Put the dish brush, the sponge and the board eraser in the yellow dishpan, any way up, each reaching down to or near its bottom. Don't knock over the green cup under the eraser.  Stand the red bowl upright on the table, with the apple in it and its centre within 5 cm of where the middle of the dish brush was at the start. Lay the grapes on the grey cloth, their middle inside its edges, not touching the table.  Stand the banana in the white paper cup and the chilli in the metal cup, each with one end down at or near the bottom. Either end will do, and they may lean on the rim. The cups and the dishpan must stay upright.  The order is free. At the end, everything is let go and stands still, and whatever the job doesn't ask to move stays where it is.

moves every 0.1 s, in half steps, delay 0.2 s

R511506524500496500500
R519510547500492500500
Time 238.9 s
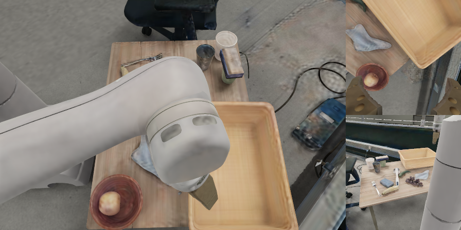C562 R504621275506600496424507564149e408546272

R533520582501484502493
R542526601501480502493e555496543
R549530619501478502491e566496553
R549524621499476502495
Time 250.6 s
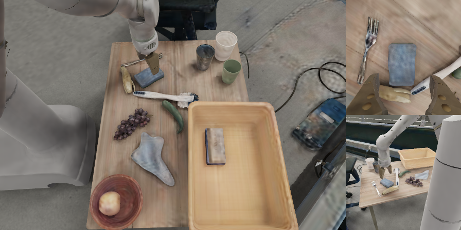C562 R473676398500600501440500580102e442536338

hold
hold
R500524500
R500546500
R498556499
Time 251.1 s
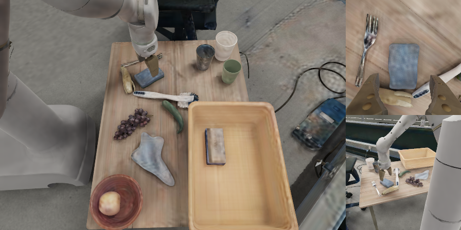C562 R473680398500600501440499580102e445539341

R497556497
R497546497
R497538497
R498522499500500500460
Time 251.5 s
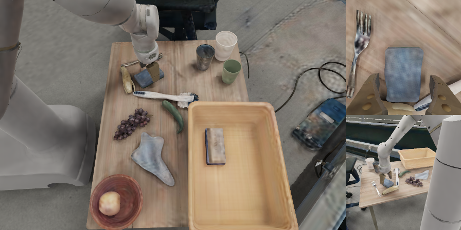C562 R473690398500600501440500580102e449543344

R498508499500500500460
R500500500500500500460
R500500500500500500460
R500500500500500500460
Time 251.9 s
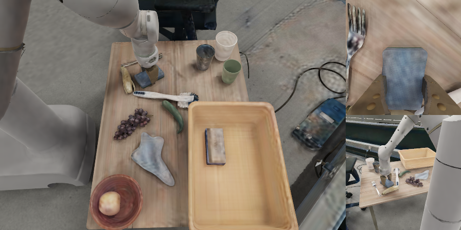C562 R473691398500600500440500580067e450545346

R500500500500500500460
R500500500500500500460
R500480500
R500462500
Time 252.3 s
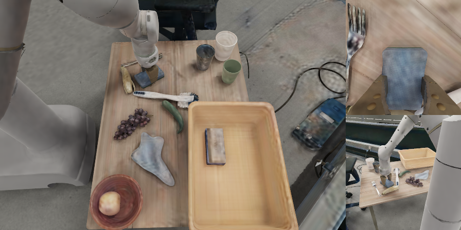C562 R473691398500600500440500580067e449544345

R501448502
R501446504
R503450503
R503454503
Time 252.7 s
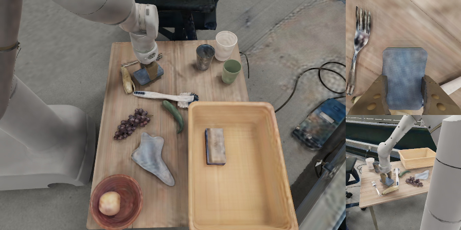C562 R473683397499600500440500580067e447541343

R501472504
R501488504
hold
hold
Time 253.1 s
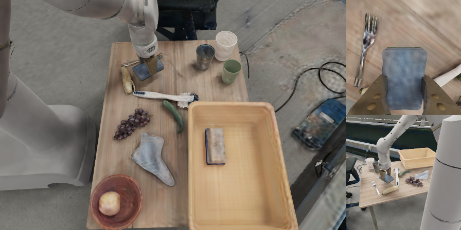C562 R473678398500600500440500580067e444537339

R509482481
R521466461
R539446431500498500490
R549432414499496498490
R558422401501498498490
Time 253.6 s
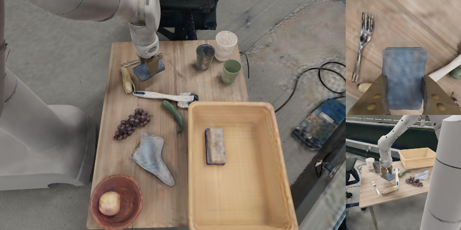C562 R477670389499600500437499578067e439535331

R558420399501498498490
R561426390501496498490
R561430388500492500490
R564444383500486500490
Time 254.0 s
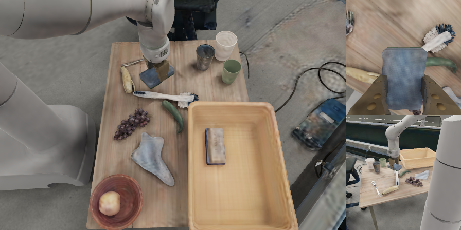C562 R487657371500600501433499574066e433531319

R565456381501482498490
R565476375500476500490
R565488373498472501490e504530447
R563500373500468500490e513538449
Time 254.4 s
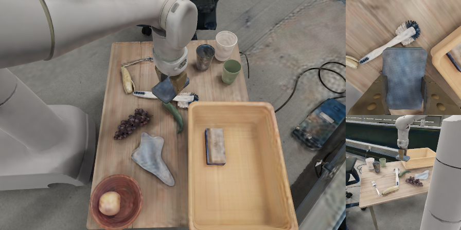C562 R500647348500600501421500562066e428531308

R561506372501466502490
R562510369499466502490
R563510373500464500490
R561520374501466502490
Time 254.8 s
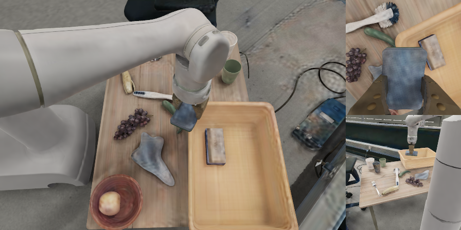C562 R515645321500600500406500533066e432540299

R559530372499468502490
R555556382499474502490
R551576391501478502490
R541604408501486502490
